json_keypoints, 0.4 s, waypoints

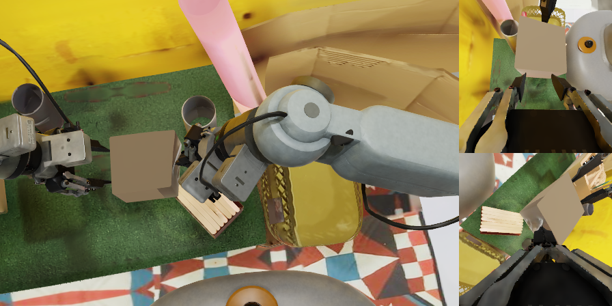R 358 99 187, 8 53 -84, 61 65 46, 0. L 363 214 187, 1 -54 -84, -100 -4 1, 50. Camera 165 37 1111, 21 -2 -98, -10 -100 0
{"right": {"points": [348.5, 35.5, 287.7, 351.6, 93.0, 181.9, 363.7, 105.9, 191.2]}, "left": {"points": [361.1, 279.0, 287.5, 327.8, 212.6, 186.9, 397.8, 215.3, 186.4]}}

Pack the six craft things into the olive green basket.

{"right": {"points": [326.3, -24.2, 294.5, 330.5, 34.6, 189.6, 342.5, 47.4, 199.1]}, "left": {"points": [342.4, 210.0, 294.5, 308.4, 142.6, 194.9, 378.0, 143.5, 194.9]}}
